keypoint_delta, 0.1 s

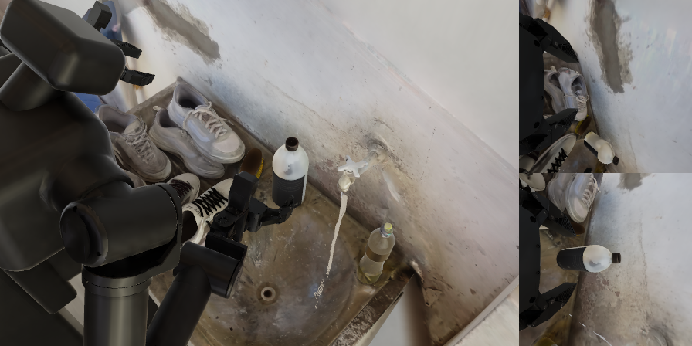R 40 981 655, 50 40 77, 84 0 -54, 103. L -290 869 964, 72 60 35, 44 0 -90, 103. Camera 1137, 0 82 58, 100 0 0

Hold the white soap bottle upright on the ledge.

R502502506499497502500498503
